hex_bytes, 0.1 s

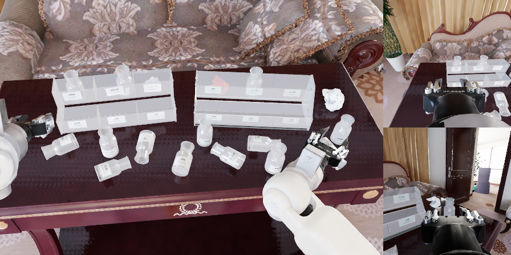R 392 750 624, 61 20 76, 78 -1 -63, 52. L -347 636 577, -9 53 84, 99 -1 11, 54. Camera 838, 1 76 65, 100 -1 0

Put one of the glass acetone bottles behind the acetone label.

8058038028008008007BD800800800800800800790
